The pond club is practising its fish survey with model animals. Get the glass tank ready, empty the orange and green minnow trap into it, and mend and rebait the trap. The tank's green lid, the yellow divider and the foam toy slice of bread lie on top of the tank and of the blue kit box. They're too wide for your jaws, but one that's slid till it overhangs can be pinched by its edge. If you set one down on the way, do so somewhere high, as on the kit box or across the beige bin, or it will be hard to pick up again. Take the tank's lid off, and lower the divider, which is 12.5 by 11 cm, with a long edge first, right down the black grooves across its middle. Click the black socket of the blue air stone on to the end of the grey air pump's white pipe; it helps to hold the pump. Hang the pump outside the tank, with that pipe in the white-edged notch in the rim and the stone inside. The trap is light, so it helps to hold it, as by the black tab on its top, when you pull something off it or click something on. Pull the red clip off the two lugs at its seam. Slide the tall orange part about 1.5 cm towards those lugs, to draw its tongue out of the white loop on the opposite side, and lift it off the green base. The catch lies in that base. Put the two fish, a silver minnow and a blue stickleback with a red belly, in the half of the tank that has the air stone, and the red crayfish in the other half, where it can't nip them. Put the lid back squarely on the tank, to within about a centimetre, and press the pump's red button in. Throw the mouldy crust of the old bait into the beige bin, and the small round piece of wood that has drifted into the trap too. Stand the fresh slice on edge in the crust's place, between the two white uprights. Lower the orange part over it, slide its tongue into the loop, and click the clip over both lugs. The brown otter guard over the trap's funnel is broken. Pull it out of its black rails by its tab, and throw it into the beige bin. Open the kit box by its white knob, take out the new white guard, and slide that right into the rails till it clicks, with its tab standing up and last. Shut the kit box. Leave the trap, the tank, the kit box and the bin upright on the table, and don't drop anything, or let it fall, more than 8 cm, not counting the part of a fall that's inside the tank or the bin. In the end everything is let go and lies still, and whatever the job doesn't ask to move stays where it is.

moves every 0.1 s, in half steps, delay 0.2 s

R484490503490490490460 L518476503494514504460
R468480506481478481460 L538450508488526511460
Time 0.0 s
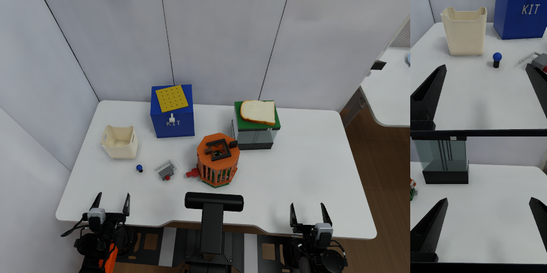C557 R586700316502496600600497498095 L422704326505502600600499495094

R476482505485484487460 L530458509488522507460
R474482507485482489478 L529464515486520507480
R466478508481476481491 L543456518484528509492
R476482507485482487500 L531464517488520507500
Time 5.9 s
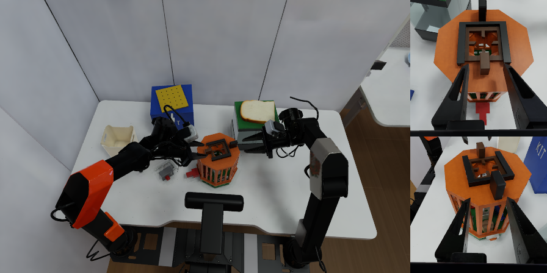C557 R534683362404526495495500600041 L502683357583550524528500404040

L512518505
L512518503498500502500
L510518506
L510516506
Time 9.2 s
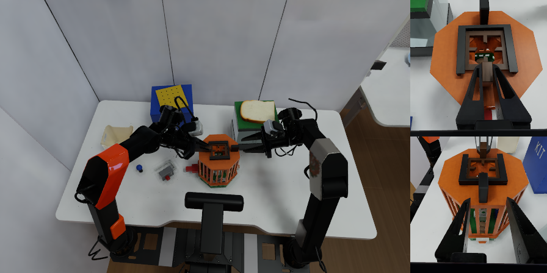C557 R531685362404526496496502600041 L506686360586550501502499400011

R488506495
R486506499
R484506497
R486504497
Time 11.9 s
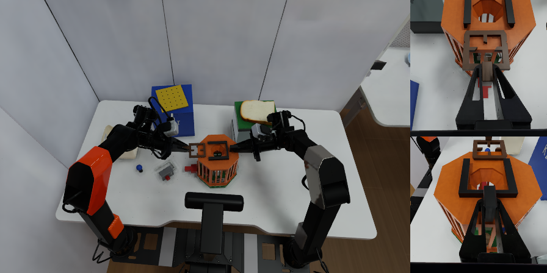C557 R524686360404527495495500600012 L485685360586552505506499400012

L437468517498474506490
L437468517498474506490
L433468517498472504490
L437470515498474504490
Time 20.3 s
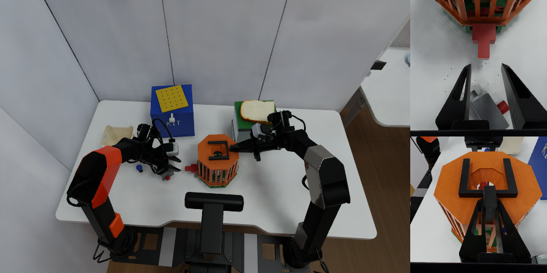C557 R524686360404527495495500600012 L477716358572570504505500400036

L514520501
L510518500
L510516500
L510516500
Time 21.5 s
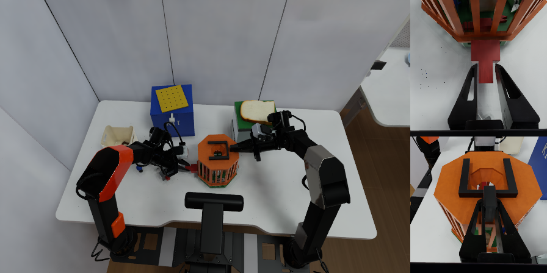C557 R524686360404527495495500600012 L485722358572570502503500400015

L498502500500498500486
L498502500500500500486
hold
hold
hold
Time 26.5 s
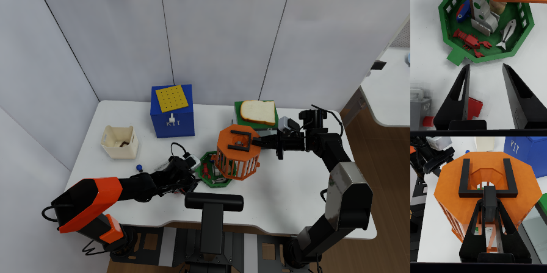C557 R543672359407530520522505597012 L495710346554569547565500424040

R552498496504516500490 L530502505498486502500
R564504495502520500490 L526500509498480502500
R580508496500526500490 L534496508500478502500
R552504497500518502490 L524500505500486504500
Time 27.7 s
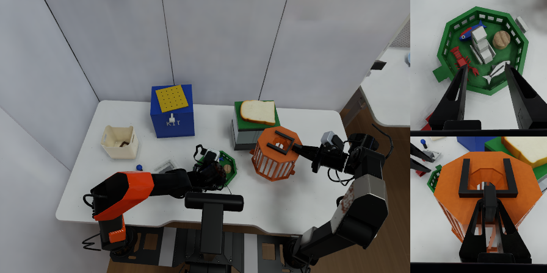C557 R578677355422531555558502582012 L509707351530570565591499458044

R552522496502518504490 L508508502498486504500
R562524495504520502490 L506504504500478502500
R574528492506524502490 L508506504500476502500
R552520497504516502490 L508508502500486502500
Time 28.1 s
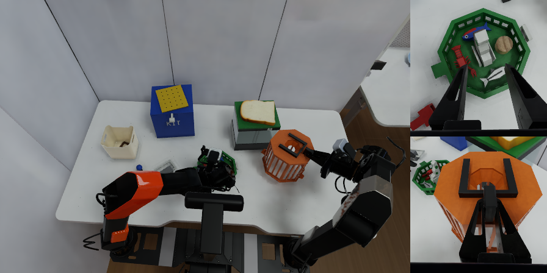C557 R589681354430530564568502573012 L510706351520570569596499472044

R550522496502516504490 L506510504498486504500
R552524496504516502490 L504506504498482502500
R552524496504518502490 L506504504500484502500
R544520496504514502490 L506506502500486504500
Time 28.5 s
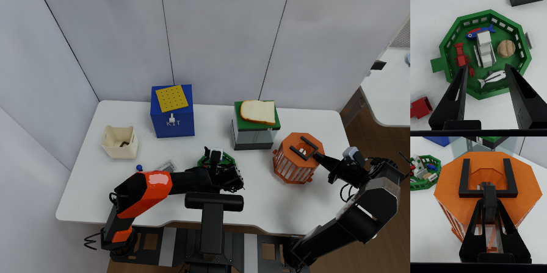C557 R600687353439528574577501564012 L511707352510570570599499487044

R534514496502510502490 L504506502500488504500
R522514499502508502490 L504506504500488502500
R510516500 L504506504500488502500
R506516498 L504506502500490502500
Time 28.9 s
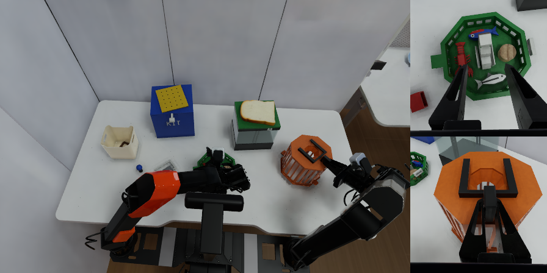C557 R606690352443528578581501559012 L512707352503570571600499496044

R504512500 L504506502500490502500
R506512500 L502506502498490502500
R508514502 L504504502498490502500
R508514500 L502506502500490502500
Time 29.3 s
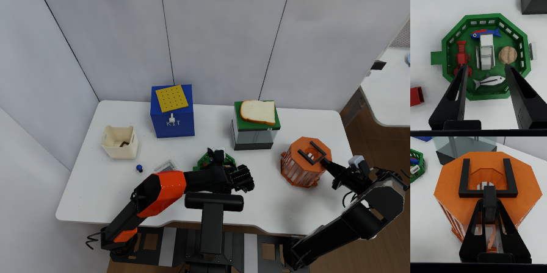C557 R607694352444527578582501558012 L512707353498570571600499504044

R506508500502502502525 L502506502500494502500
R504502502502502502525 L502506502
R504502502500502500519
hold
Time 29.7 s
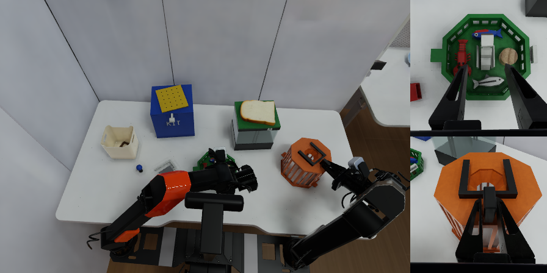C557 R607695352444526579582501558024 L513707353494571571600500509044

hold
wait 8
L501522516500502500500
L501538528498504500500
L496542532
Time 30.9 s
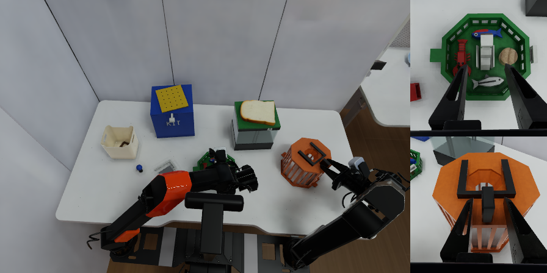C557 R608695352445526579582500557035 L513709353494570571600500508044

L495522520
L497520514
L499522512
L495524514
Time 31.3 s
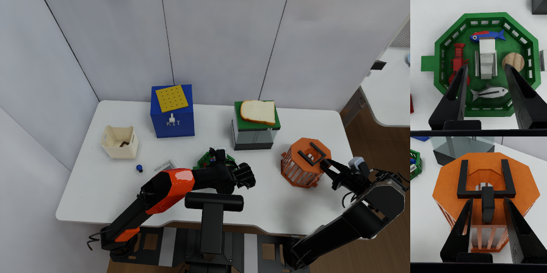C557 R608695352445526579582500557035 L513715358494571570600501507044

L497518512
L498516510
L498514510
L496514510
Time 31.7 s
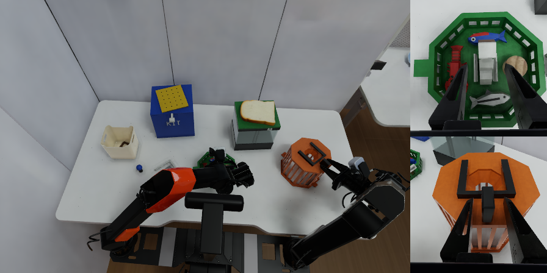C557 R608695352445526579582500557035 L513718360494571570600501507044

L496516510
L498514508500500502500
L498508504500500502460
L500504502500500500460
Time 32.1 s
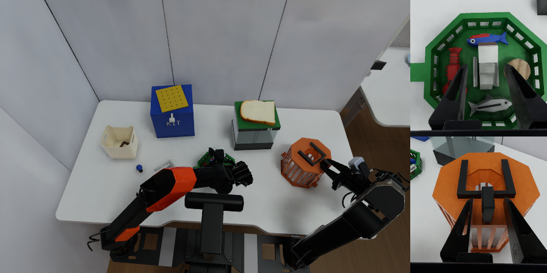C557 R608695352445526579582500557035 L512721361494571571600501507044

L500502502500500500471
L498500502500500500484
L498500502500500500484
L498500502500500500484
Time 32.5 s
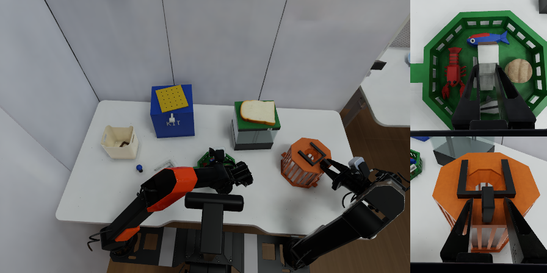C557 R608695352445526579582500557035 L513722361494571570600501507017

hold
hold
hold
hold
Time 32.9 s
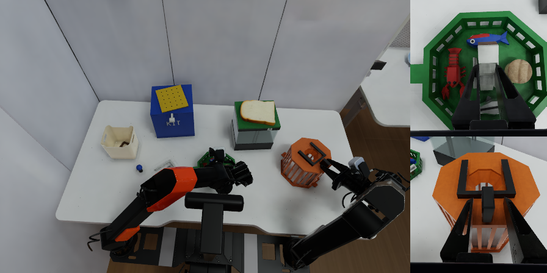C557 R608695352445526579582500557035 L512722362494571571600501507017

L500450500
L500400500
L480402509
L457434516502500494490
L435452517
L431458517
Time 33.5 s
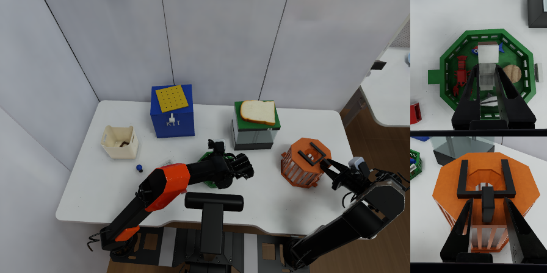C557 R608695352445526579582500557035 L510709362494571570600503506017

L429460517504500494490
L425464518502500494490
L446470511502500494490
L447468513504498494490
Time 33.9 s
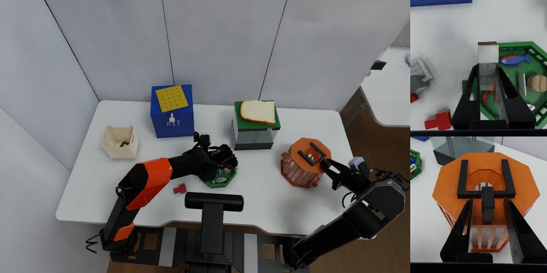C557 R608695352445526579582500557035 L496705366493572569600505506017

L441472515
L427470518502500498490
L447472513
L447472513504498494490
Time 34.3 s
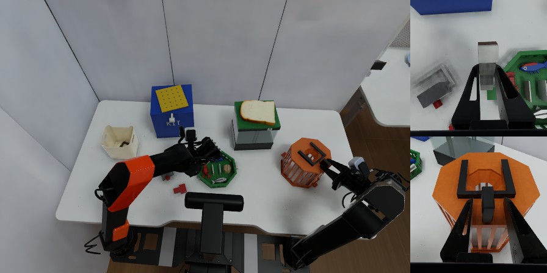C557 R608695352445526579582500557035 L485702369493572569600505505017

L441474515
L427472518
L449474512
L447474513504498496490
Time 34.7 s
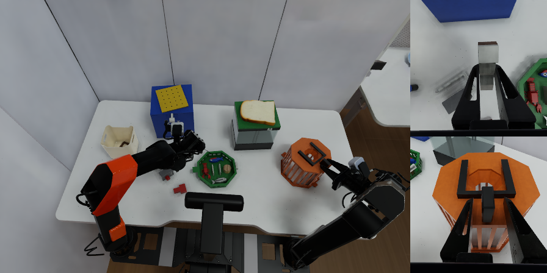C557 R608695352445526579582500557035 L474699372494572569600504505017

L441476515
L425472518502498498490
L447474513
L447474513
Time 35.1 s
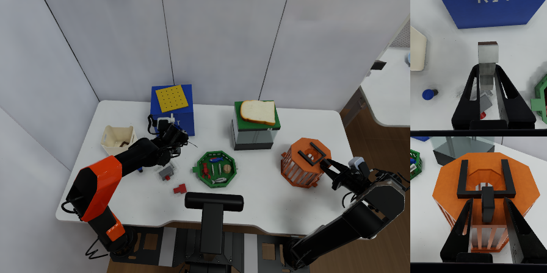C557 R608695352445526579582500557035 L463696375494573568600505504017

L441476515
L425472520504498498490
L447476515
L447474515
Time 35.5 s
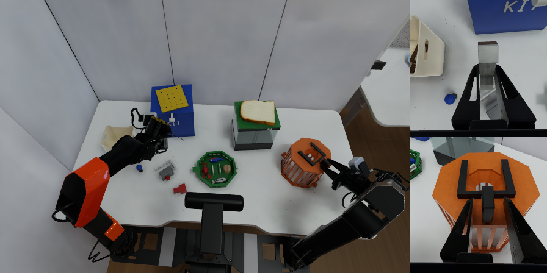C557 R608695352445526579582500557035 L451693377495573568600504503017

L441474517
L427470522506498500490
L447474515506498500490
L445480515
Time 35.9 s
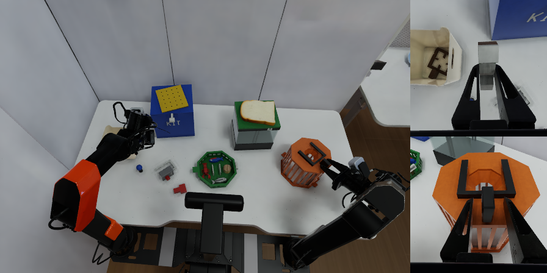C557 R608695352445526579582500557035 L440690380495573568600504502017

L437484519
L423484524
L445488517
L451508514502494498490
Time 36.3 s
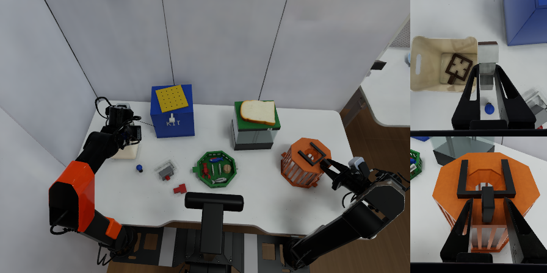C557 R608695352445526579582500557035 L427688384496572569600504502017

L449530514
L439542513498494498490
L454532508496494498490
L474532505500494498490
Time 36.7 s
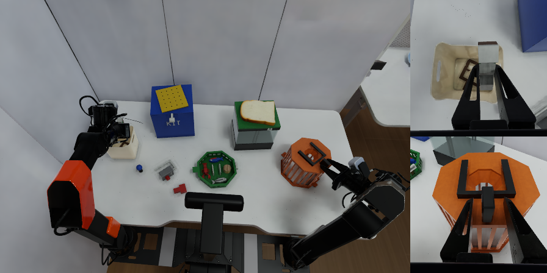C557 R608695352445526579582500557035 L417691386495571570600503504017

L488534505
L492538500500498498490
L494530502
L496524502500498498490
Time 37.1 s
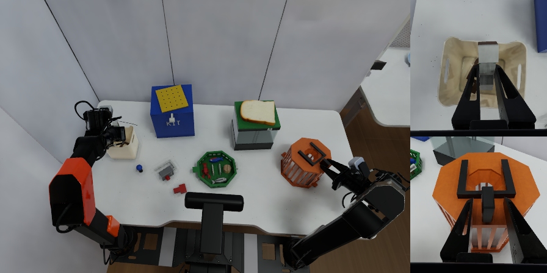C557 R608695352445526579582500557035 L413697387494572570600502507017

L498518502
L498514504502498498490
L498514504
L498516502
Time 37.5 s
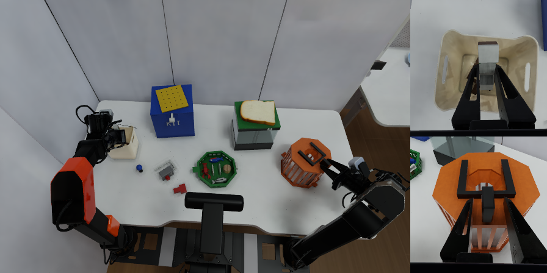C557 R608695352445526579582500557035 L412701387494572569600501508017

L498516502500498498490
L498510502
L500502502500500500529
L500498504502500500529
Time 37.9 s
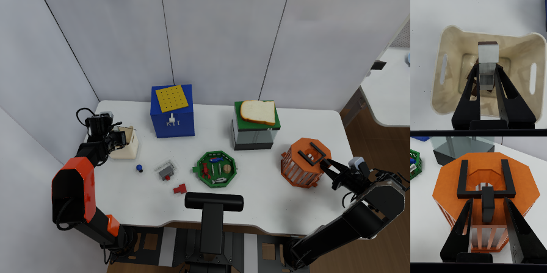C557 R608695352445526579582500557035 L412704387493572570600501509017

L500498504502500500523
L502498502500500500505
hold
hold
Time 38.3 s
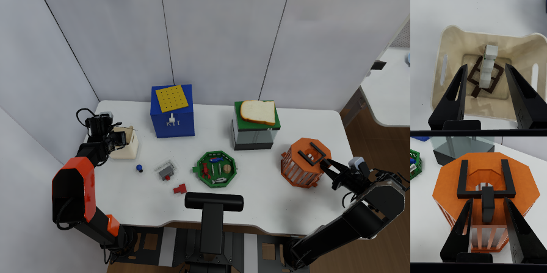C557 R608695352445526579582500557035 L411704387493571570600500509045

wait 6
L525462483502512492500
L550422466501522484500
L568398457505530484500
L580392456507536486500
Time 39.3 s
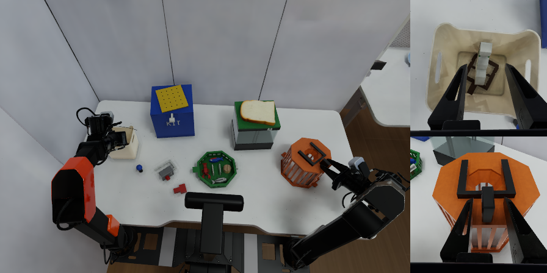C557 R608695352445526579582500557035 L416701384502574567600494503045

L580426460504532490500
L575454470504528494500
L575472472502530496500
L549484482502520498500
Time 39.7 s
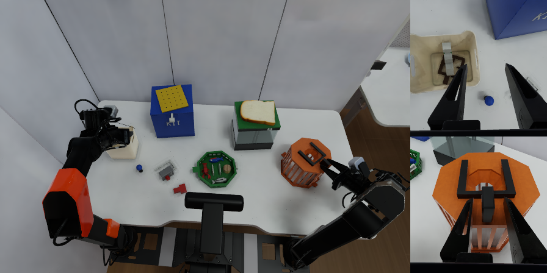C557 R608695352445526579582500557035 L431686377523571567597486482045

L549498488500518500500
L563512485498522502500
L575520484498528504500
L552516490498518502500
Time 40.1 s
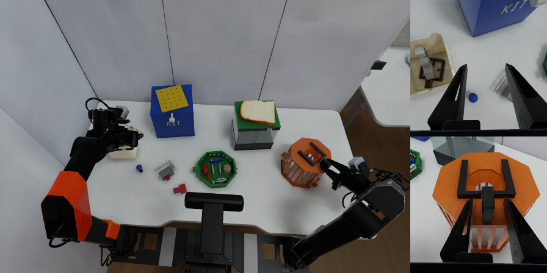C557 R608695352445526579582500557035 L442685374533571562593485468045

L550518492498518502500
L560524491498522504500
L574530488496526504500
L554524491496518504500
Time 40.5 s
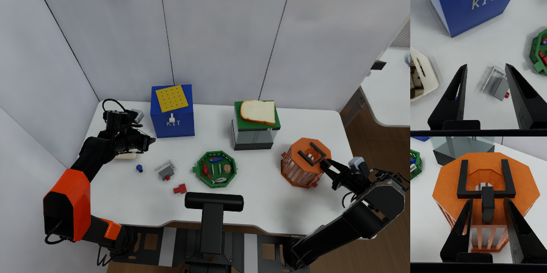C557 R608695352445526579582500557035 L453688372540572556588486455045

L554524491498518504500
L562526491498522504500
L573532486496526506500
L554526491498520504500
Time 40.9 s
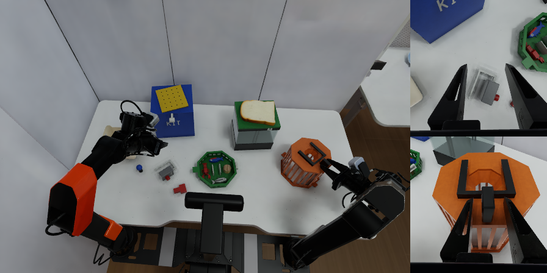C557 R608695352445526579582500557035 L463691371545574551583487446045

L556522493498520502500
L564520491498522502500
L576526488498526502500
L558520493498520502500
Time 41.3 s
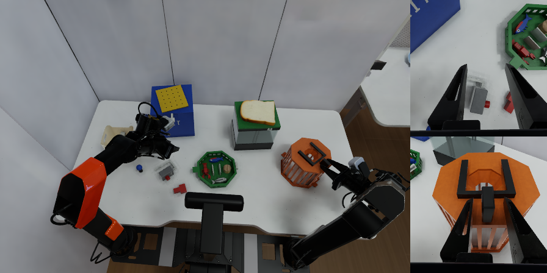C557 R608695352445526579582500557035 L473696369549575543575488435045

L558524491498520504500
L566526491498524504500
L575532486496528504500
L556526491496518502500
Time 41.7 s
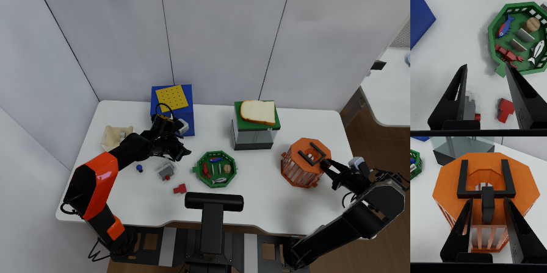C557 R608695352445526579582500557035 L487700367554577534563489423045

L554530489496518504500
L563530487496522504500
L573536484494526506500
L552530490496520504500
